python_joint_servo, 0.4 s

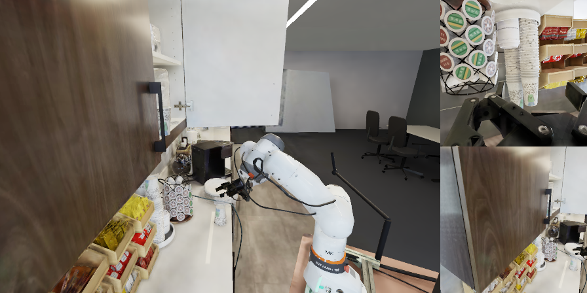R joints 4 56 -55 -109 114 69 -136, 608 -216 227, 66 71 -23, -71 69 9, 88. Camera 38 789 879, 46 -84 -29, -88 -48 0
arm.servo_j([0.069, 0.983, -0.966, -1.897, 1.983, 1.204, -2.380])
arm.gripper.move(0.088)

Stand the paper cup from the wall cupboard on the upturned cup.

arm.servo_j([0.583, 0.913, -1.454, -1.965, 1.909, 1.290, -2.036])
